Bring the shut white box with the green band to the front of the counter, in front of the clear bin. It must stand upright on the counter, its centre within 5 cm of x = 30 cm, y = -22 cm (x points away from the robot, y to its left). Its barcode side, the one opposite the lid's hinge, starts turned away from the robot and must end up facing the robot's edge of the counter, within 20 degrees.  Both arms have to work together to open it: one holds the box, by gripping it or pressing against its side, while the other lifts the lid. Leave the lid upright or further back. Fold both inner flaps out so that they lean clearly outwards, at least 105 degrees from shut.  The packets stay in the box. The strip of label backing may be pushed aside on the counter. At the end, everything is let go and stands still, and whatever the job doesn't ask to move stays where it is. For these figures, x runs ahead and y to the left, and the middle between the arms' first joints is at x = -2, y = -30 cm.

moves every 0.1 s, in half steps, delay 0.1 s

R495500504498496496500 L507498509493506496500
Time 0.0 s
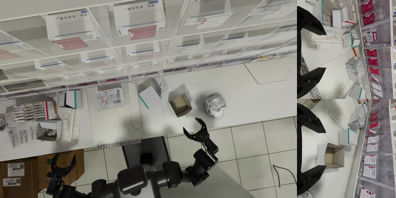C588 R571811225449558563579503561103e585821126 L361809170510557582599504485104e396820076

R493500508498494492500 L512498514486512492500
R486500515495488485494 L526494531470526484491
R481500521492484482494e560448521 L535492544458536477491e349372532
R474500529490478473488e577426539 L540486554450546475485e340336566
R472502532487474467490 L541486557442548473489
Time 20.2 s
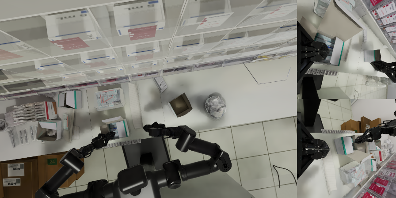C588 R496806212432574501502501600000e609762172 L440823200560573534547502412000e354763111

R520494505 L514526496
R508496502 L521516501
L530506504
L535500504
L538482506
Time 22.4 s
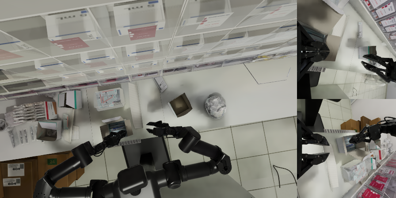C588 R501805214432573502503500600031e611766168 L459814202560574530547499412004e359748131

R500500500500500500529 L384436480505498499511
R500500500500500500540 L376458478504496498532
R500500500500500500529 L377472481504496498526
R500500500500500500535 L381482477502496497539
R500500500500500500523 L381484477502496497527
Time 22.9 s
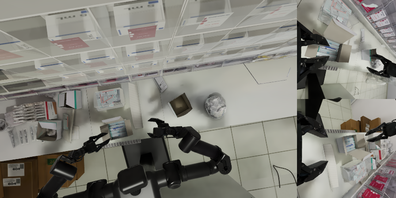C588 R501805214432573502503500600084e611766168 L429804196560574531546500411039e355763105

R500500500500500500514 L382486475502496497539
R500500500500500500506 L384488473502496497527
L400492476499496497532
L414494480499496497520
L441496486499498497518
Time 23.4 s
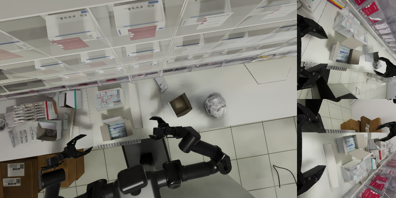C588 R501805214432573502503500600103e611766168 L401800189560573532547501412089e360778090

L457500491499498497510
L480500495500500500505
L494500499
hold
hold
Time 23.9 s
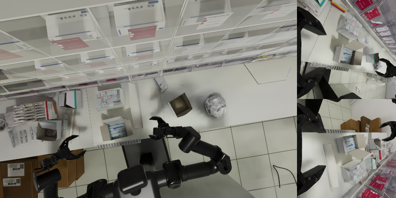C588 R501805214432573502503500600103e611766168 L393800188560573533548500412103e361779088

hold
hold
hold
hold
hold
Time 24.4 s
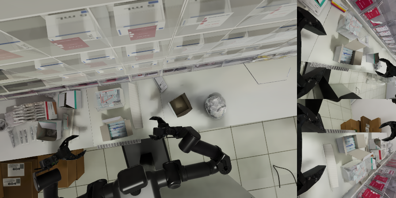C588 R501805214432573502503500600103e611766168 L394800188560573533547500412103e361779088

hold
hold
hold
hold
hold
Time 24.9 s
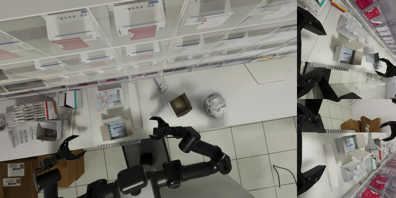C588 R501805214432573502503500600103e611766168 L394800188560573533547500412103e361779088

done
